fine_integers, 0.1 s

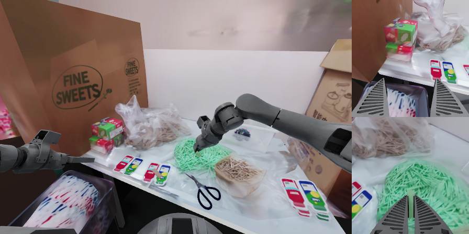R 371 -80 92, 49 21 -85, 40 -92 0, 13. L 251 471 129, 73 -11 -67, -15 -99 0, 118. Base. Camera -241 24 587, 90 2 -44, 2 -100 0
37126,-7982,9237,-28559,-5935,-8262,1266,25078,47148,12858,28114,-2105,12444,11839,0,0,0

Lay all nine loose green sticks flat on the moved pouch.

36616,-3543,9064,-28330,-6561,-8143,1174,25067,47141,12839,28117,-2108,12439,11989,-16,-15,0
